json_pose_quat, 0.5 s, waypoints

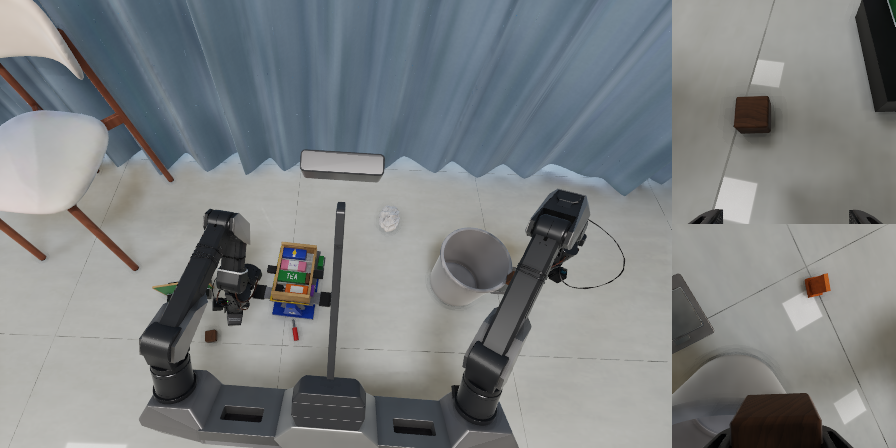R 279 -554 298, -10 21 -97, -88 44 18, 37. L 168 334 110, -10 36 -93, 98 21 -2, 65. Camera -122 -13 1284, 49 1 -87, 6 -100 2
{"right": {"position": [0.279, -0.554, 0.298], "rotation": [0.011, -0.519, 0.847, 0.114], "gripper": 0.037}, "left": {"position": [0.168, 0.334, 0.110], "rotation": [0.153, -0.620, -0.762, -0.109], "gripper": 0.065}}

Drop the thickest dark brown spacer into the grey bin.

{"right": {"position": [0.318, -0.512, 0.295], "rotation": [0.026, -0.528, 0.839, 0.128], "gripper": 0.000}, "left": {"position": [0.136, 0.360, 0.081], "rotation": [0.210, -0.601, -0.756, -0.154]}}
